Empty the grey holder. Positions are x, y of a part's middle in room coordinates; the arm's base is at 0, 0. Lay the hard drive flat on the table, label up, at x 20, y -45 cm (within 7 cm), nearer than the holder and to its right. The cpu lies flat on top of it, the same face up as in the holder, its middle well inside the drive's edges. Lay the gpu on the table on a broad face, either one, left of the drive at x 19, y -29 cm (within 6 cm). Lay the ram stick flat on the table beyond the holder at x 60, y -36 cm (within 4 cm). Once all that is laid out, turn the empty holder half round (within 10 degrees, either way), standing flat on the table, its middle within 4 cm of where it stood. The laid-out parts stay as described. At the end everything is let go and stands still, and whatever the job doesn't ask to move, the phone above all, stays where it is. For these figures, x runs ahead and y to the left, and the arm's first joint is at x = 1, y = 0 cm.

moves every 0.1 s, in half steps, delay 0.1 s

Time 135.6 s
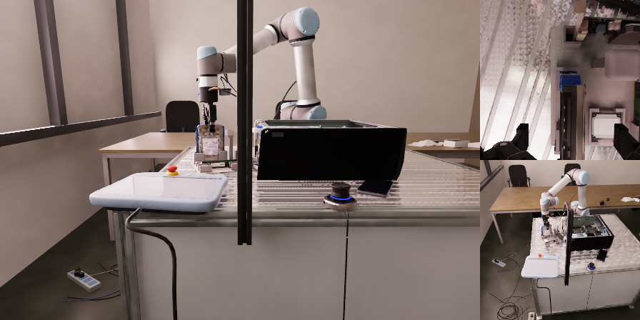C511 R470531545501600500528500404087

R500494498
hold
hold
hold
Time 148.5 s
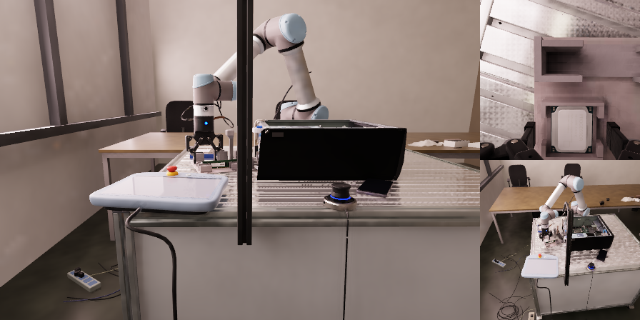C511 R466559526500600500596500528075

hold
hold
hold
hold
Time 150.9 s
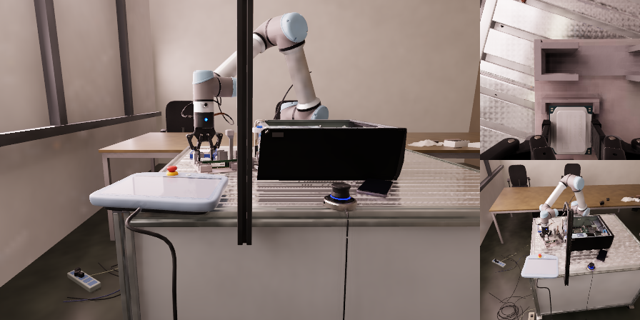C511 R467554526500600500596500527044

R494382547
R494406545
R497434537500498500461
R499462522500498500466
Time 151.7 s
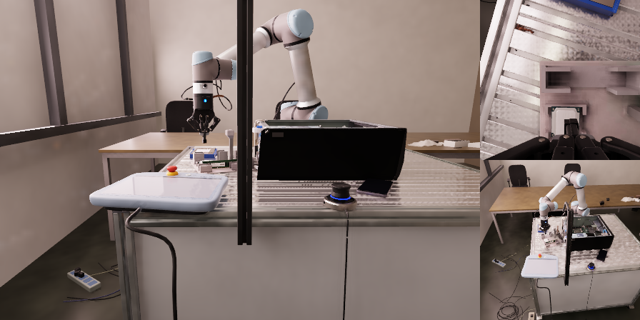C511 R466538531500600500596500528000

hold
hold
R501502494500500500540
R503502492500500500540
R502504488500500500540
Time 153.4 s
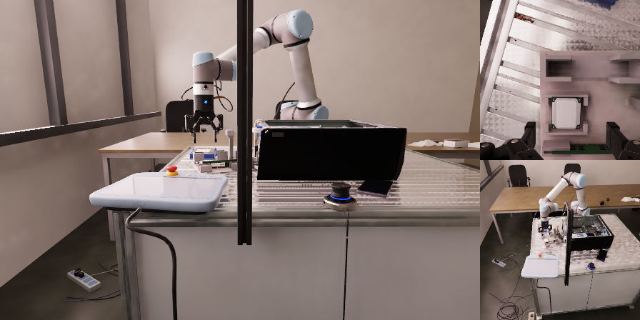C511 R467539527500600500596500528075

R501502492
R503502492
R503502492
R501502494
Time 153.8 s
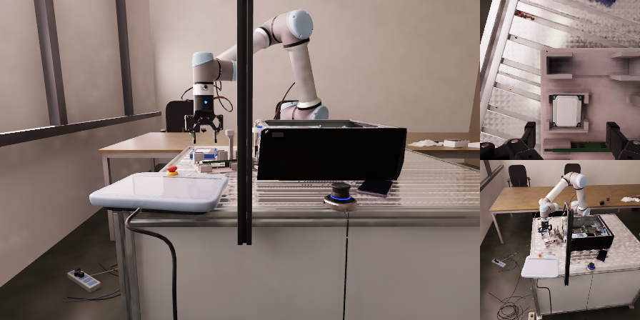C511 R467540526500600500596500528075

R501502496
hold
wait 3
R498540500
R496612501
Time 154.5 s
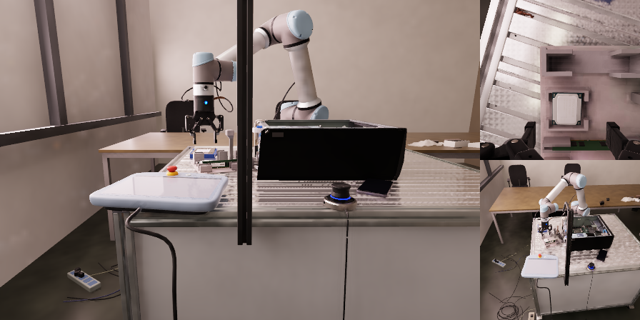C511 R467540525500600500596500528075

R498650502
R501634504
R502596504
R504556503
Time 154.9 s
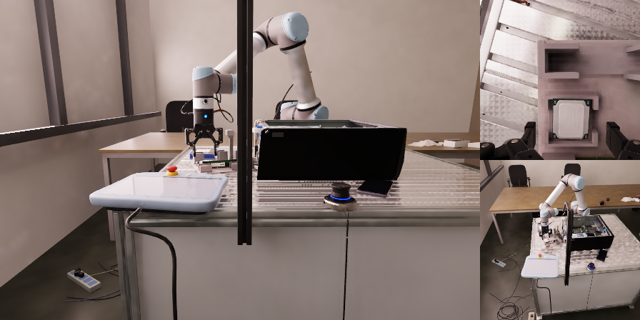C511 R466554525500600500596500528075

R504528503
R502512502
hold
R500492500
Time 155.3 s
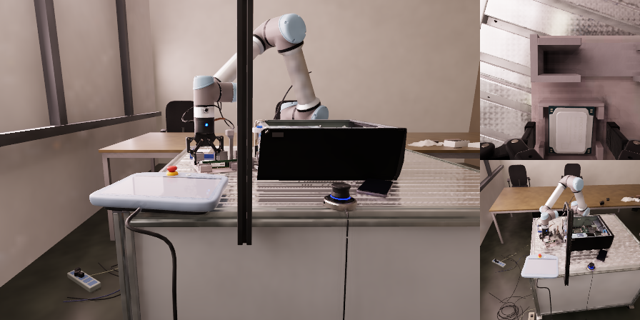C511 R467560526500600500596500528075

R500490500
R500488500
R498488500
R498490498
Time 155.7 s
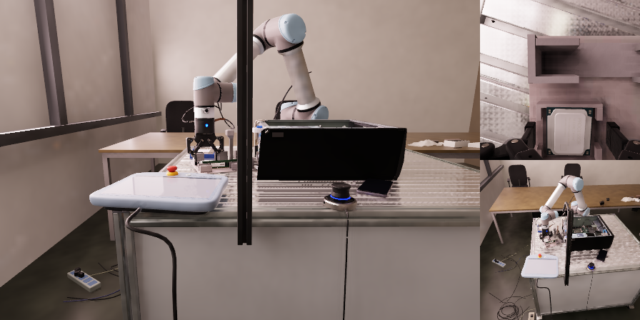C511 R467560526500600500596499528075

R498494498
hold
hold
hold
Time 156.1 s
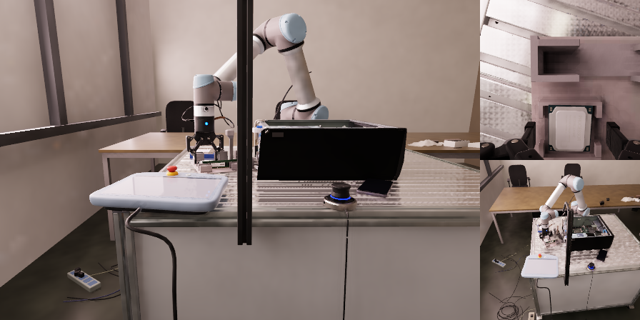C511 R467559526500600500596500528075

hold
hold
R500502500500500500460
R500502500500500500460
R500502502500500500460
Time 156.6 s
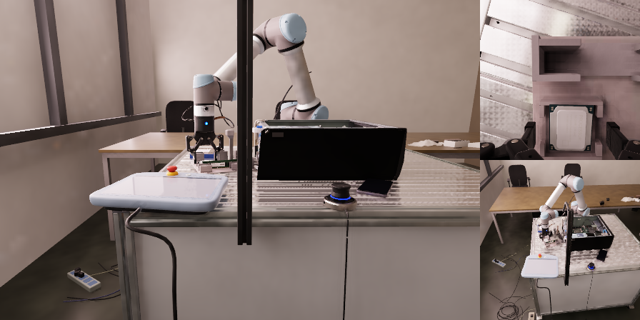C511 R467559525500600500596500528075

hold
R502502502500500500460
R502502502500500500460
R502502502500500500460
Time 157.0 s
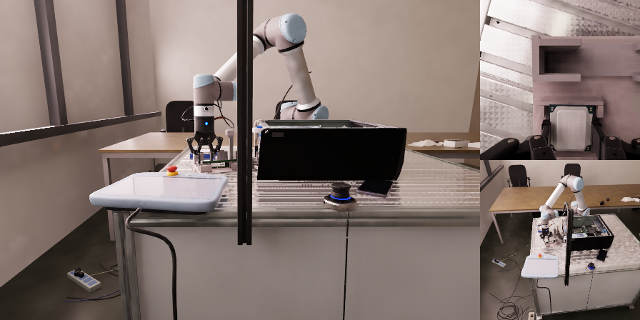C511 R467559525500600500596500528044

R502502502500500500460
R502494502500500498460
R502486502
R502466502
R500448500
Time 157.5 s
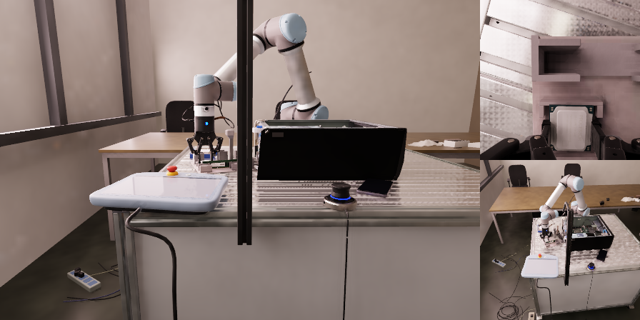C511 R467559526500600500596500528044

R496420501
R496402501
R495386523483500496490
R493378543469500492490
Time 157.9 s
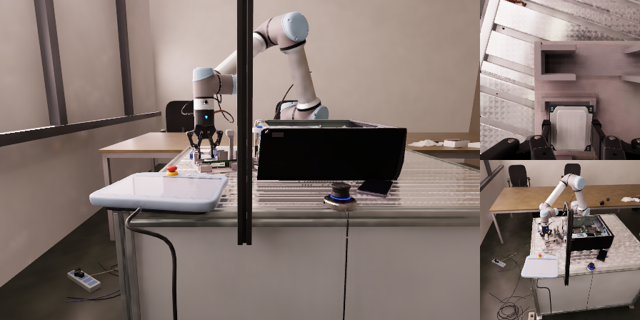C511 R467551526501600500596499528044

R493402541471500494490
R496432533477500495490
R498458518486500498490
R499478510492500499490
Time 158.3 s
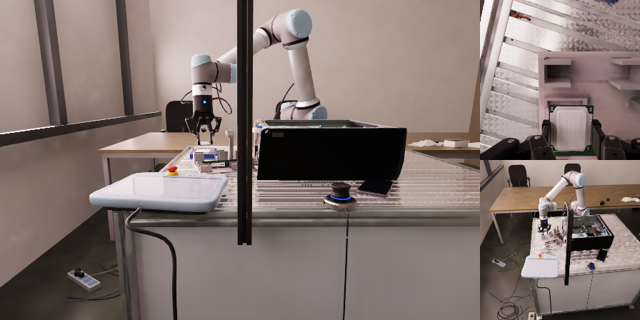C511 R466540530503599489596500528044

R499488504
R500492502
R500494500
hold
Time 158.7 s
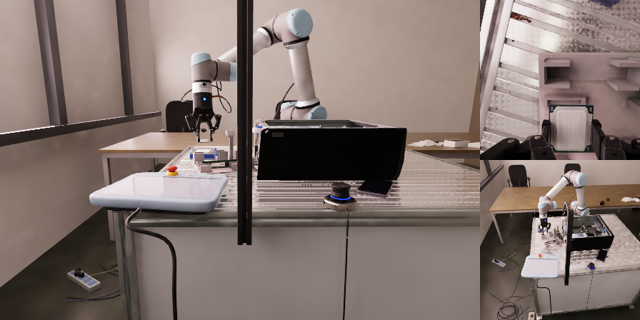C511 R466538531504599487596500528044

hold
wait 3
R487510528
R462532598
R438562693
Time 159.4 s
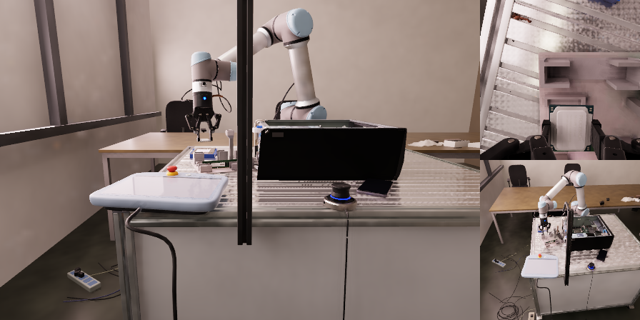C511 R466537532504599486596500528044

R430588785
R445576747
R465582777
R485560699
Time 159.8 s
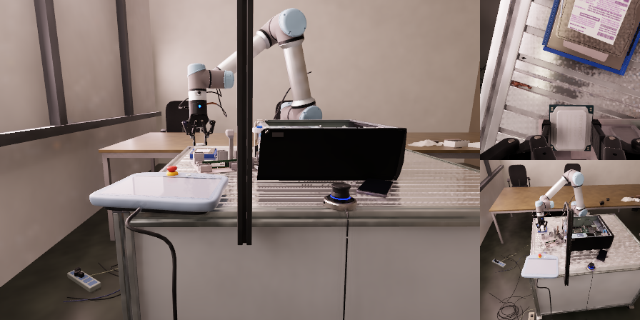C511 R458546558504599487596500528044

R500560704
R510550670
R510536626
R508524582
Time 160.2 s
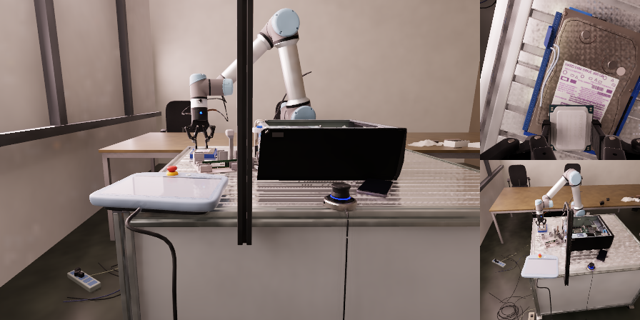C511 R457553583504599487596500528044

R506512544
R503506522
R501504510
R501502506
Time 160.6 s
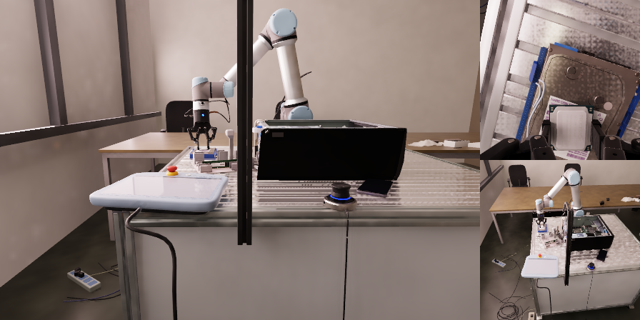C511 R458555590504599487596500528044

hold
hold
hold
hold
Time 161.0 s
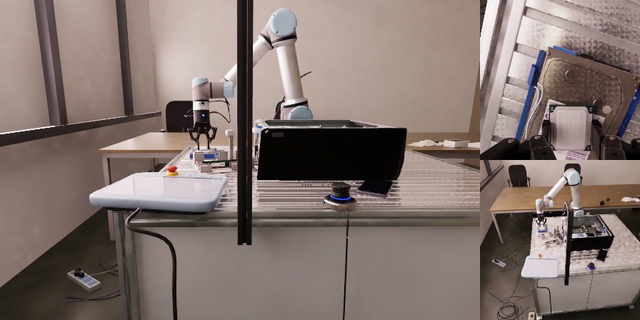C511 R458555591504599487596500528044

hold
R500500498500500500514
R500500498500500500508
R500496498500500500508
R500494498500500500508
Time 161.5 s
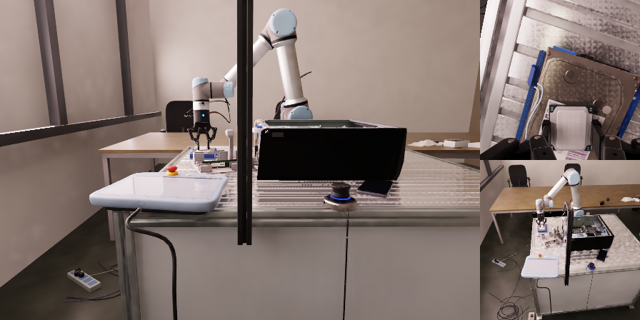C511 R458555591504599487596500528044

R500480498500500500508
R500466498
R510432483504500501500
R520400467510500503500
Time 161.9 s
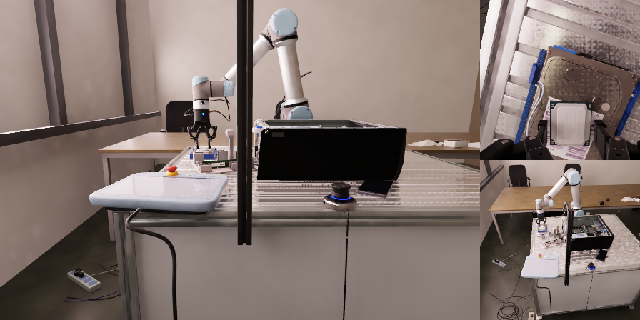C511 R458553591504599487596500528052

R530382450515500504500
R540372438519500506500
R545374430521500505500
R549380423521500505500
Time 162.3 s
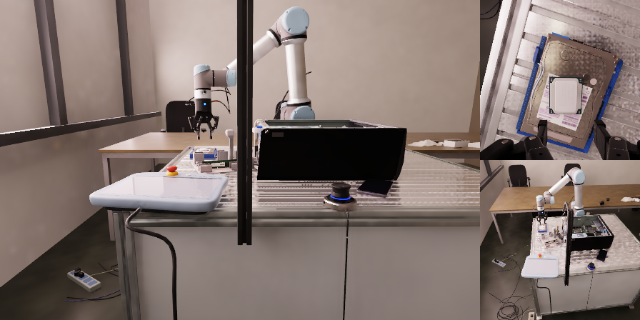C511 R461541585502600492596500528052

R539410441517500504500
R527440460512500502500
R515466478506500503500
R509482489
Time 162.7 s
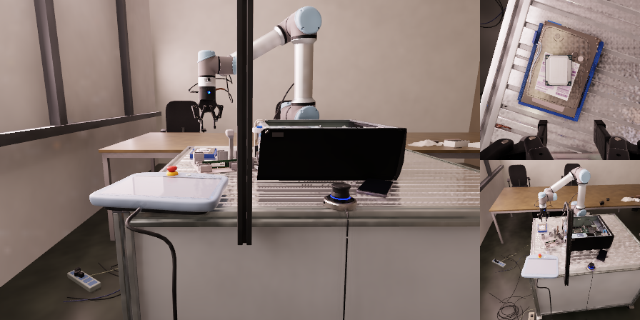C511 R466529578501600499596500528052

R503492496
R502496498
hold
hold
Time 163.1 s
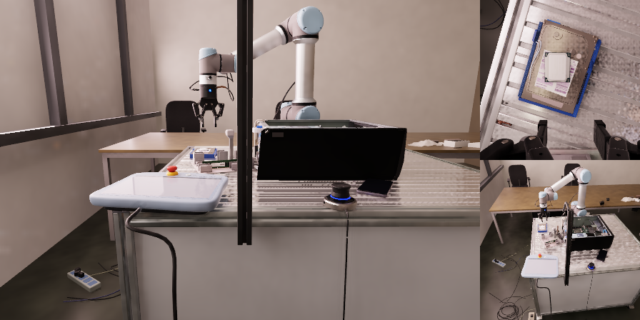C511 R467528577500600500596500528052

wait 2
R509498477
R536492417
R578482341
R625476276
R611480308
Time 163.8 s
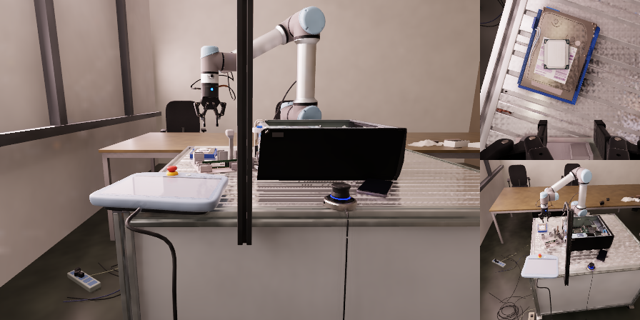C511 R470526568499600500596501528052

R630480306
R617484344
R588488388
R559492428
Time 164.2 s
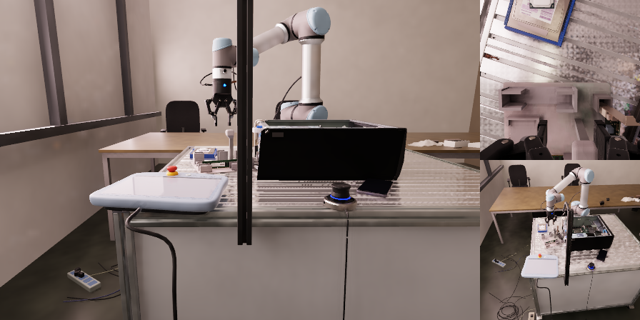C511 R485524545499600500596501528052

R533496461
R516500482
R509502493
R504502498
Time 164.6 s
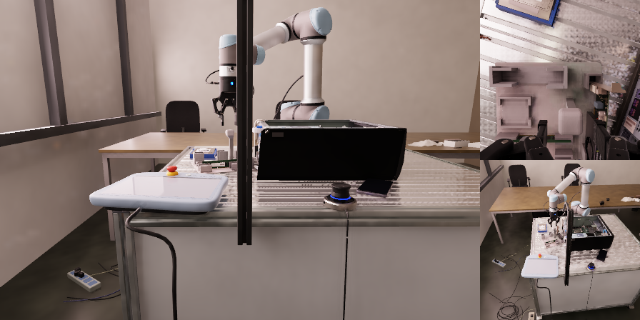C511 R490523538499600500596501528052

hold
hold
R496500502
R496500502
R496500502
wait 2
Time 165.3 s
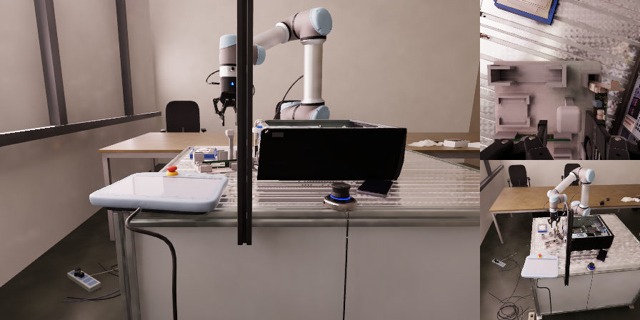C511 R491523538500600500596500528052

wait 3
R500524500
R500570502
R502594504
R502584504
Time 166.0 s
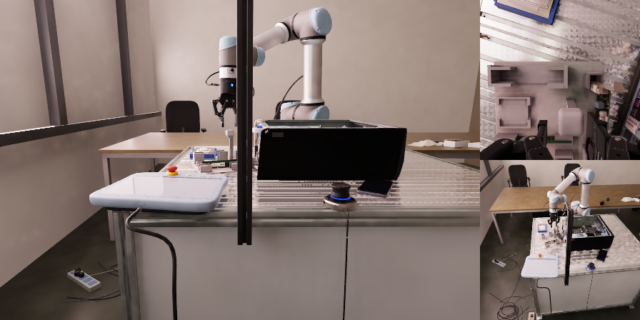C511 R490526538499600500596501528052

R502560504
R502536502
R502518502
R502510500
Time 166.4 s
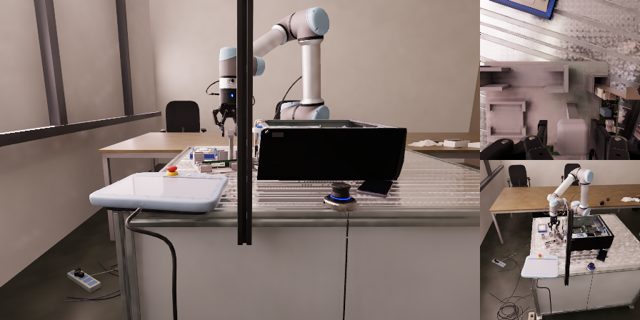C511 R490534538499600500596501528052

R502504500
hold
hold
hold
